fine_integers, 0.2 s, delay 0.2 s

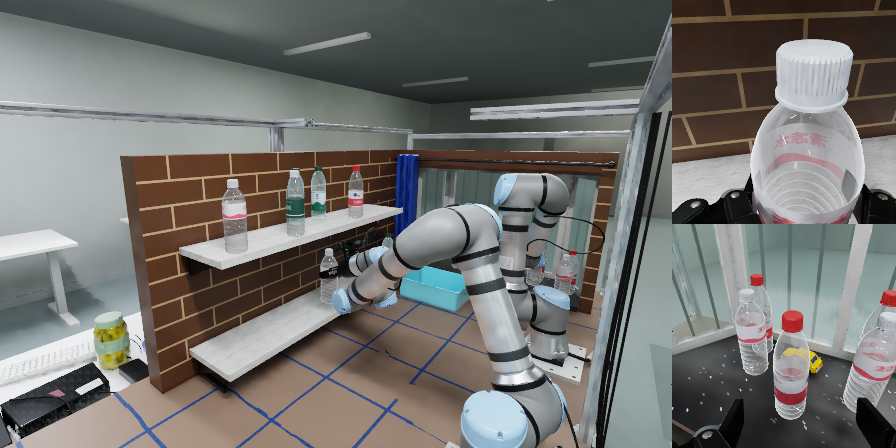R 365 -803 264, 39 -82 -42, -90 -43 0, 87. L 704 46 282, 89 -15 -42, -17 -99 0, 65. Camera -125 1032 774, 61 -76 -22, -78 -62 0
36481,-80262,26409,19044,-12062,12162,8746,70411,4563,28191,25677,-2242,16365,6531

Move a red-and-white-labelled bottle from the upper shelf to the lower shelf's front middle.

36482,-80264,26408,19035,-12075,12149,8717,74065,234,23214,25538,-2573,16268,2557
